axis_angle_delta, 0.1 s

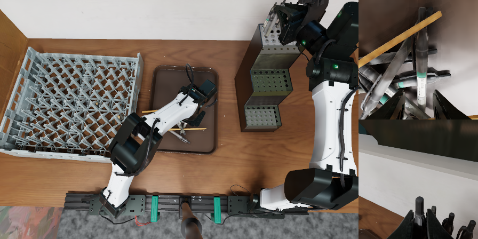R 501 -239 448, 88 46 -15, 46 -89 -1, 10. L 333 -4 53, 13 7 -99, -45 -88 -12, 25. Camera 24 19 906, 34 1 -94, 2 -100 -1

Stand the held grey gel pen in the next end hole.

right position: 0.0 0.0 -0.2; rotation: 0.75 0.50 -0.44 0.1; gripper: 0.0
left position: -1.0 0.2 -0.6; rotation: -0.40 -0.92 0.01 5.7; gripper: 2.4
